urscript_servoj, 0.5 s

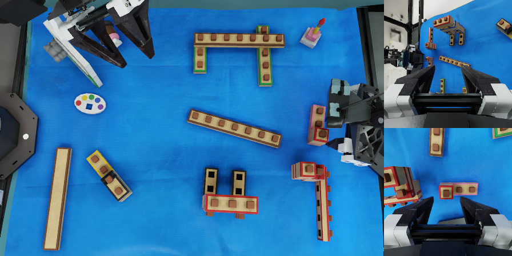R joints 8 -42 65 -7 51 23, -6 -293 83, 5 28 -96, 98 -20 -1, 52. L joints 33 -5 1 131 -90 -48, 53 99 324, -60 -46 -65, -1 82 -57, 51. Camera -163 15 770, 23 -1 -97, 0 -100 1
servoj([0.1422, -0.7271, 1.1327, -0.1262, 0.8824, 0.4052]) # right
rq_move(47) # right
servoj([0.5683, -0.0825, 0.0088, 2.2842, -1.5622, -0.8419]) # left
rq_move(49) # left

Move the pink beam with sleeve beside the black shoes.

servoj([0.1470, -0.6023, 1.1670, -0.1447, 0.7606, 0.4212]) # right
rq_move(46) # right
rq_move(47) # left
